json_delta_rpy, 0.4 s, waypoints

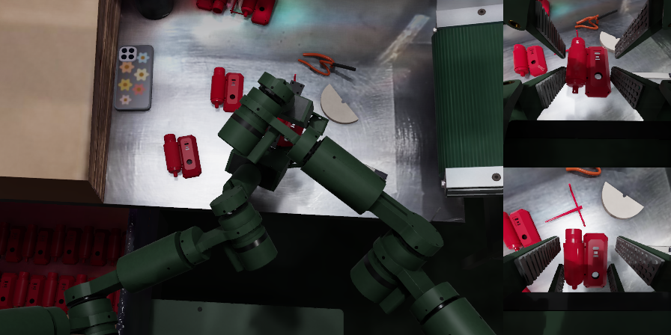R 554 -82 69, 29 -11 -95, -37 -93 0, 84. L 514 -64 70, 63 -24 -74, -36 -93 0, 69. Camera 68 -27 1157, 33 2 -95, 5 -100 0

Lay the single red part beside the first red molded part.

{"right": {"position": {"x": 4.3, "y": -27.1, "z": 32.5}, "rotation": {"roll": -0.5, "pitch": -1.9, "yaw": 3.0}, "grip": 1.00}, "left": {"position": {"x": -32.1, "y": 44.6, "z": -5.6}, "rotation": {"roll": 0.1, "pitch": -0.1, "yaw": 5.2}, "grip": 0.73}}
